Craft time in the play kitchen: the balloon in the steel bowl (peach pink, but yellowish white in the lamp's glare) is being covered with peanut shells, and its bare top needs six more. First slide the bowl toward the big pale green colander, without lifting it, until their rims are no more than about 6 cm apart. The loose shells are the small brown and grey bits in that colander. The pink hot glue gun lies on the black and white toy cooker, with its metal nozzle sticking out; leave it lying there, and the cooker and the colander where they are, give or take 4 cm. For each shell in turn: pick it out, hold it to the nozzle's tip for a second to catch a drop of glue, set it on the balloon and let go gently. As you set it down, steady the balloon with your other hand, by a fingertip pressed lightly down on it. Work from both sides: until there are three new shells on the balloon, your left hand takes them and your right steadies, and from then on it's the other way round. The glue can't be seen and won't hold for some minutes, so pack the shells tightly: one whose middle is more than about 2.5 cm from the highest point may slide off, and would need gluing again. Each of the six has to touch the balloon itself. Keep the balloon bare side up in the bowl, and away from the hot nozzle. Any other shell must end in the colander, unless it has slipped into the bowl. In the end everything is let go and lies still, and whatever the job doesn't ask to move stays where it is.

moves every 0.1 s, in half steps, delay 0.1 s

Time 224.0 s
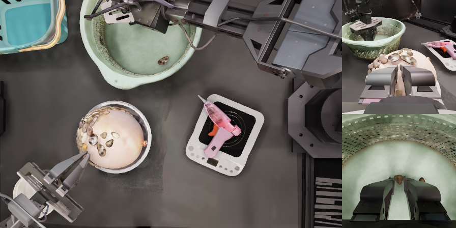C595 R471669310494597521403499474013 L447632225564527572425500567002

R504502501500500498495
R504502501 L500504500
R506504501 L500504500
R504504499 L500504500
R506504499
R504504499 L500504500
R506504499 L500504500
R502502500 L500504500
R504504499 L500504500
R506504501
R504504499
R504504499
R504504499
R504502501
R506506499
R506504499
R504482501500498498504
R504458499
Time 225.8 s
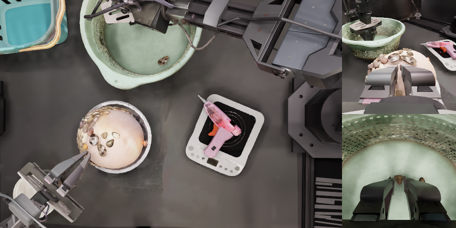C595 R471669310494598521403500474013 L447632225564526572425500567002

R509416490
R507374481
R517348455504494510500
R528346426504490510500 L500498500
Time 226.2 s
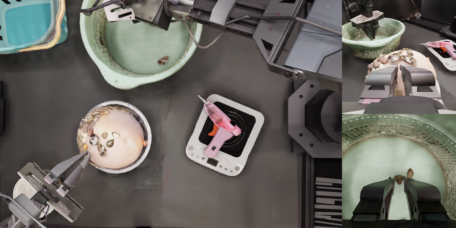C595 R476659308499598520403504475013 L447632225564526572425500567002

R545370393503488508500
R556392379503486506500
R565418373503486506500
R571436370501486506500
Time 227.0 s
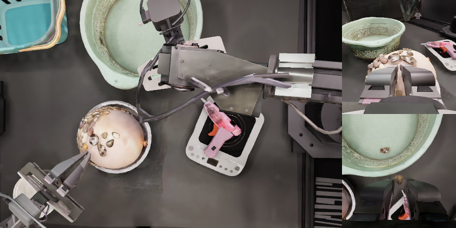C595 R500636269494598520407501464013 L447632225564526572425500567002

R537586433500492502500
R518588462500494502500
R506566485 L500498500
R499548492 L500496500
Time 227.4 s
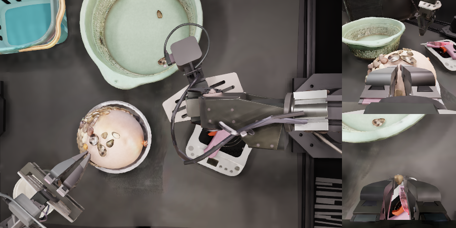C595 R506649258492598520408500461013 L447632225564526572425500567002

R497526494
R497512496
R497504496 L500496500
R497504496
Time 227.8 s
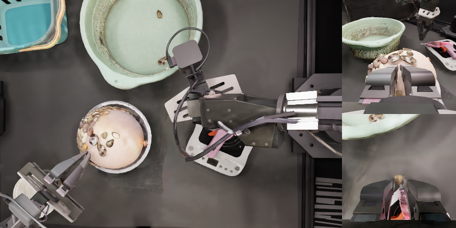C595 R507653258491598520408500461013 L447632225564527572425500567002

R497504496
R497504496
R499504496
R499500496
hold
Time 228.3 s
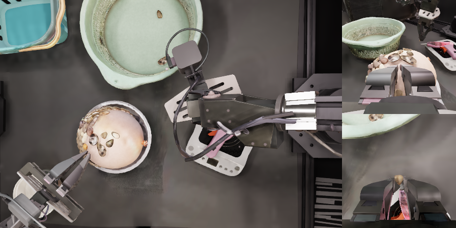C595 R506654257492598520408500460013 L447632225564527572425500567002

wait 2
R500504498
R500508498 L500502498
R500512498
R500514498
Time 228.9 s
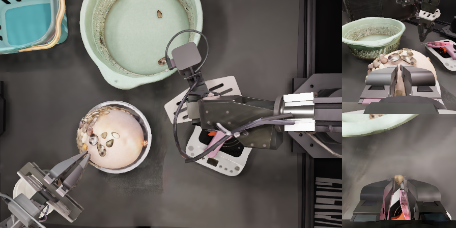C595 R506655257491598520408500460013 L447632225564527572425500567002

R500516500
R500514500
R500512500
R500510498
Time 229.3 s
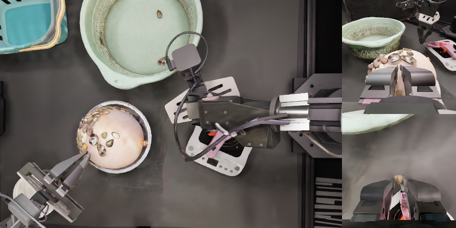C595 R506657257491598520408500460013 L447632225564527572425500567002

R500506500 L500504500
R502504500
L500504498
hold
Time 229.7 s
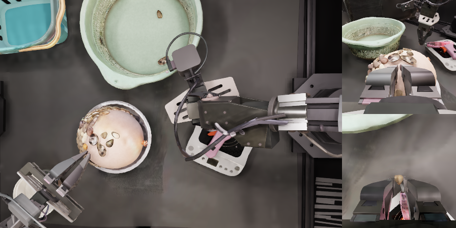C595 R506658257491597520408500460013 L447632225564527572425500567002

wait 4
L500500498
L500498498
hold
R500476500 L500498500
R498450500
R461416488 L500496500
R423392477499502504500 L500496500
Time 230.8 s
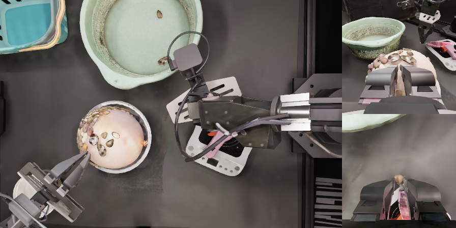C595 R507655257494598520408502461013 L447632225564526572425500567002

R386388463494504503500 L500496500
R367400456490506502500 L500496500
R354412454488506500500 L500496500
R349416451488508500500 L500496500
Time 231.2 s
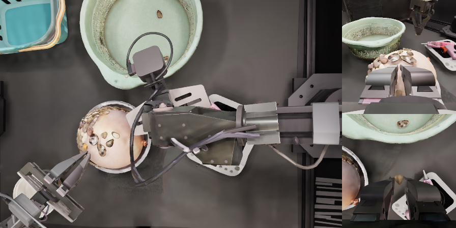C595 R488639250495598517407502464013 L447632225564527572425500566002

R349424451488508502500
R349430447489506506500
R375454459493504507500
R405480468497502509500
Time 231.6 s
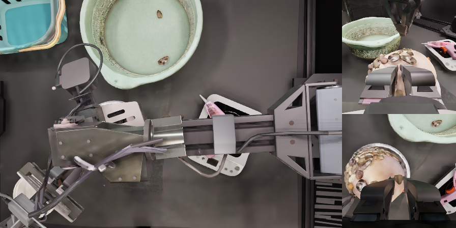C595 R463630242498599511405501468013 L447632226564527572425500566002

R446496481499500506500
R476500492498500502500 L500498500
R489490498
R492480499 L500500500
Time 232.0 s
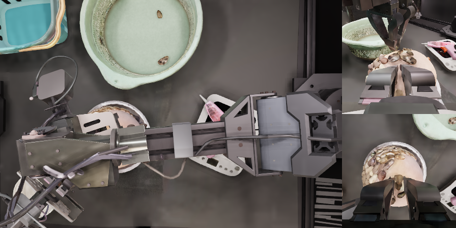C595 R454633239499599510405502469013 L447632226564527572425500566002

R492474501499500508500
R494474501499500508500
R494472501499500508500 L500502500
R498472500499500506500
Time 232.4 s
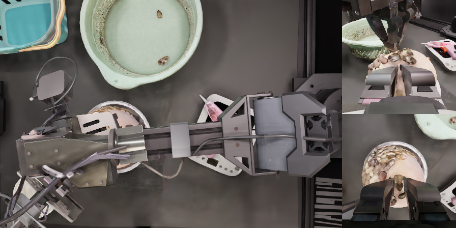C595 R454634239499599510405502469013 L447632226564527572425500566002

R496472503499500506500 L500504500
R496474503499500506500 L500504502
R496480503
R498486502 L500502500
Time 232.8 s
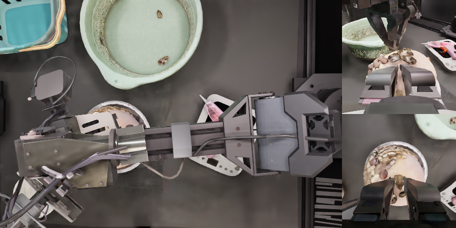C595 R454632238498600510405501469013 L447632226564527572425500566002

R498492502 L500506502
R498496500 L500504498
L500504500
L500506500
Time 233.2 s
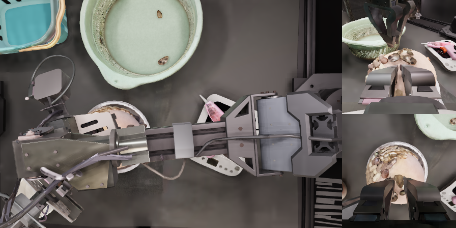C595 R453631238496599510405500469013 L447632225564527572425500566002

L500506500
L500504500
L498504502
hold
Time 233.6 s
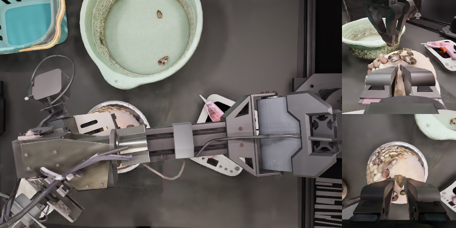C595 R453631238496599510405499469013 L447633225564526572425500567002

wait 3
R502502502500508500500
R502504502500514500500 L498500500
R502506502500520498500
R504504501500520498500 L500498500
R504506501500520498500
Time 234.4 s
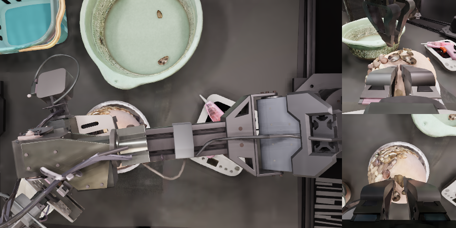C595 R453631238496599510403499477013 L447633225564526572425500567002

R504506501500522500500
R504508501500522498500
R505508503500520498500 L500496500
R505512503500512498500
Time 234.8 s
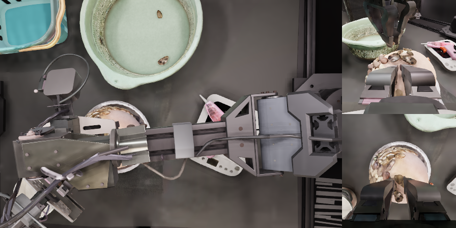C595 R453631238497599510401498490013 L447633225564526572425500567002

R505520503500506498500
R506518501
R504514501 L500496500
R504516501 L500496500
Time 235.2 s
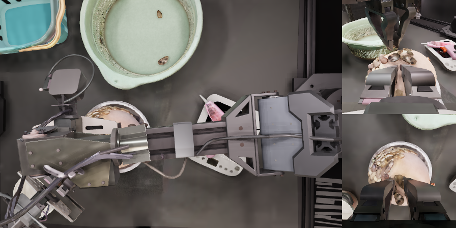C595 R453633238498599510400498493013 L447632225564526572425500567002

R504516501
R504514501
R506512501
R504510501
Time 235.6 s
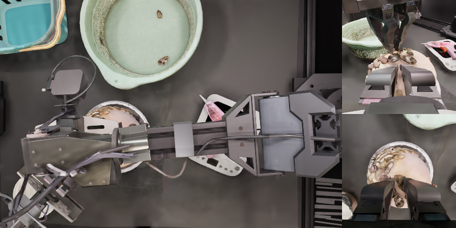C595 R453635238498599510400498493013 L447632226564527572425500566002

R505506503
R506504501
R506504501
R506504501
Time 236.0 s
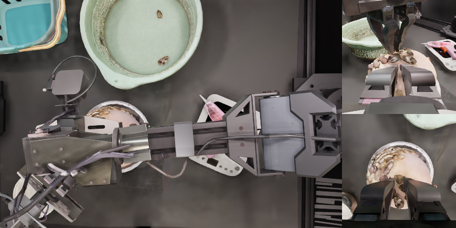C595 R453635238498599510400498493013 L447632226564527572425500566002

R504504501 L500500500
hold
L500502500
hold
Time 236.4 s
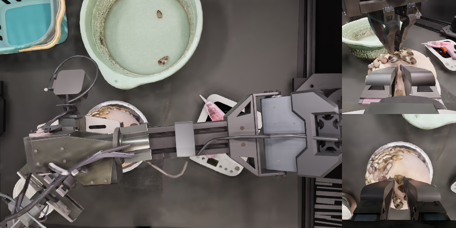C595 R454636239498600510400499494013 L447632226564527572425500566002

hold
L500504502
hold
hold
hold
L500504500
L500504500
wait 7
L500500500
R500502500 L500500500
R498504500 L500498500
hold
hold
L500496500
L500496500
L500496500
L502494500
L502496500
L500494500
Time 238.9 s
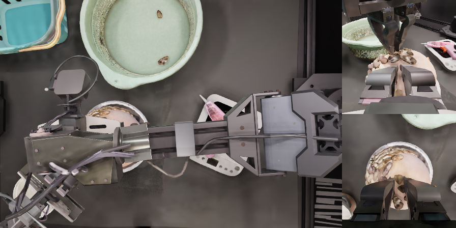C595 R454636239498600510400499494013 L447633225564526572425500567002

L502494500
L500496500
hold
L502496500
hold
L502496500
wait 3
R502500498500500500514
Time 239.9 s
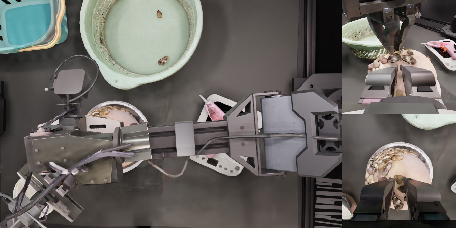C595 R454636239498600510400499494013 L447632225564527572425500567002

R502502500500500498505 L500500500
L500500498
L502502500
hold
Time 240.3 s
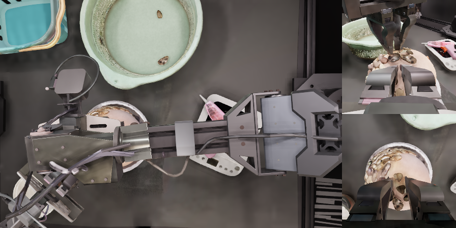C595 R454636239499600510400499494018 L447632225564527572425500566002

L500504500
L500504500
L500504500
L500506500
R498498498 L500508500
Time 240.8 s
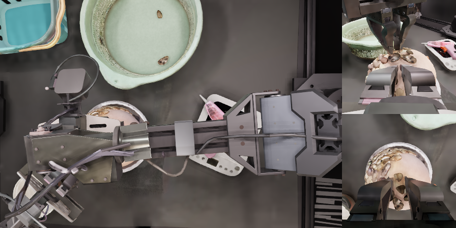C595 R454636239499600510400499494018 L447632225564527572425500566002

R500494500 L500506500
R498488500 L498506502
R498484500 L500506500
R500478502 L500508500
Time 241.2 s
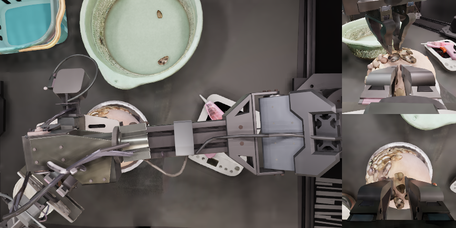C595 R454635239499600509400499494018 L447632225564527572425500567002

R500474502 L498506500
R510464509 L498506502
R519454515 L498502502
R551444538 L498502502
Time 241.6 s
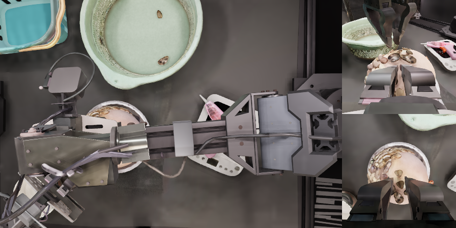C595 R455632239500600509400500494018 L447633225564526572425500567002

R578432562
R606438585
R624452596
R626466596 L500498500
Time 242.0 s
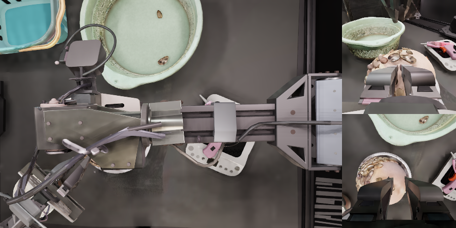C595 R468623249500600509400500493018 L447633225564526572425500567002

R621474591
R599486570 L498498502
R582492555 L498496502
R550498530
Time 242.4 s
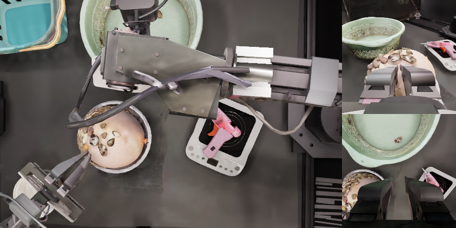C595 R487618265499600509400499494018 L447633225564526572425500567002

R525500514 L498496500
R510504500 L498496500
R508504501 L498496500
R506502499 L500494500
